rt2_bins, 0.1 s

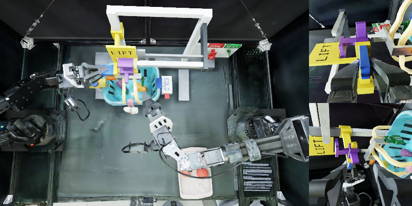R 85 -1 327, 81 48 -34, -25 -24 -94, 44. L 189 145 306, 15 -99 0, 3 0 -100, 14. Camera 1 -1 899, 14 -3 -99, 0 -100 3

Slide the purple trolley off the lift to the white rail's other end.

0 134 134 137 140 118 133 69 128 128 128 128 128 128 255
